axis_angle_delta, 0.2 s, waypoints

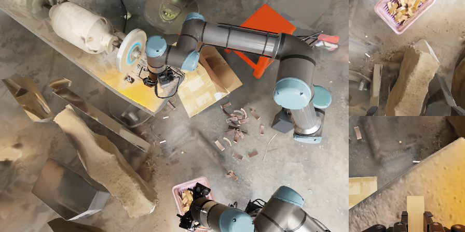R 676 -62 497, -2 8 -100, 70 71 5, 22. L 376 360 677, 44 0 -90, 0 100 0, 87. Camera 410 376 1716, 11 -26 -96, -92 -40 0

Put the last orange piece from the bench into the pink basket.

right position: 0.0 0.0 1.0; rotation: 0.78 -0.62 0.02 0.1; gripper: 0.0
left gripper: 8.7
